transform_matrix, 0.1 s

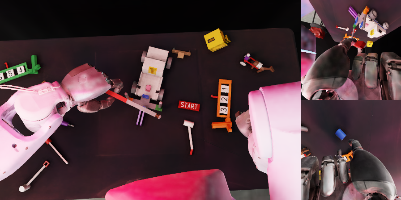R 294 -321 64, 1 -46 -89, -99 -9 4, 43, tips -55 -62 201, -51 -115 201, -28 -75 101, -8 -76 93, 11 -84 84. L 413 103 233, -1 -37 -93, 81 -54 21, 11, tips -44 85 191, -43 104 190, -28 79 97, -7 80 91, 12 87 82. Camera 240 24 946, 20 -2 -98, -11 -99 0
right matrix: 0.101 -0.995 0.011 0.294 -0.884 -0.095 -0.458 -0.321 0.456 0.037 -0.889 0.064; gripper: 0.043; thumb: -0.055 -0.062 0.201; index: -0.051 -0.115 0.201; middle: -0.028 -0.075 0.101; ring: -0.008 -0.076 0.093; little: 0.011 -0.084 0.084
left matrix: 0.579 0.815 -0.012 0.413 0.754 -0.541 -0.373 0.103 -0.310 0.207 -0.928 0.233; gripper: 0.011; thumb: -0.044 0.085 0.191; index: -0.043 0.104 0.190; middle: -0.028 0.079 0.097; ring: -0.007 0.080 0.091; little: 0.012 0.087 0.082

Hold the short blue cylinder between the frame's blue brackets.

right matrix: 0.104 -0.994 0.022 0.293 -0.879 -0.102 -0.465 -0.325 0.465 0.029 -0.885 0.061; gripper: 0.045
left matrix: 0.579 0.816 -0.013 0.413 0.754 -0.541 -0.372 0.102 -0.311 0.206 -0.928 0.233; gripper: 0.000; middle: -0.028 0.079 0.096
